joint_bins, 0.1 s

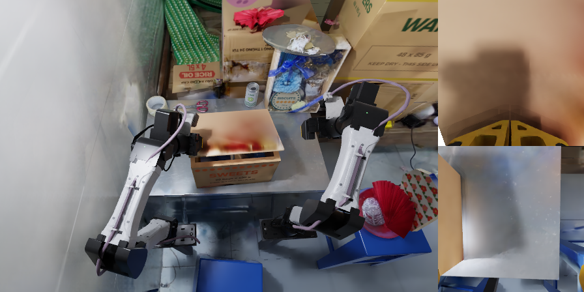R joints -27 75 95 -84 -12 -24, 253 -320 294, 46 0 -89, 0 -100 0, 94. L joints -18 63 69 -56 20 -8, 257 91 261, 48 -50 -72, -39 -86 34, 0. Camera -141 39 927, 49 -2 -87, -6 -100 -1

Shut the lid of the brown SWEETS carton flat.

128 128 128 128 128 128 255 126 127 123 129 127 127 0
